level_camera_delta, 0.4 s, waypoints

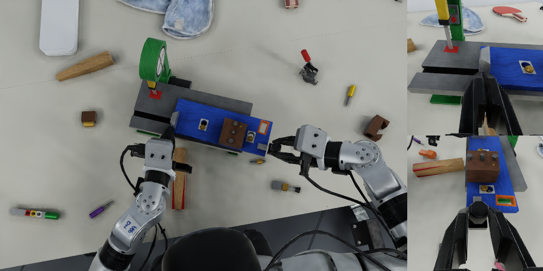R 148 823 191, -84 50 22, 25 -1 97, 19. L -70 839 230, 19 28 94, 98 0 -19, 0. Camera 926, 0 97 26, 100 0 0

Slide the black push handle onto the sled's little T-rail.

R498500501500500500481 L500500500
